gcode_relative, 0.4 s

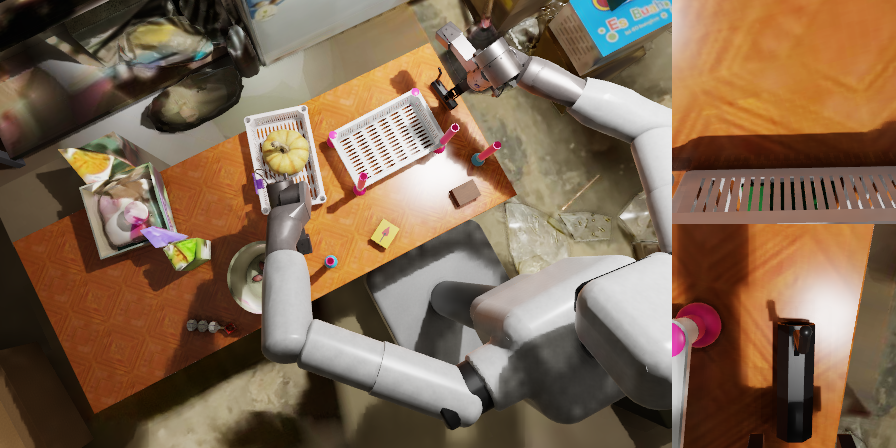R 543 -177 86, 17 2 -99, 14 -99 0, 43. L 505 324 30, 19 -5 -98, 25 97 0, 25. Camera 280 312 1258, 8 -4 -100, -46 -89 0

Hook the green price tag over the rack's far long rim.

T1 G91 G1 X0.0 Y0.0 Z0.0 A0.0 B0.0 C0.0 S44.4
T2 G91 G1 X-2.8 Y-2.6 Z61.4 A-0.4 B0.6 C16.6 S0.0
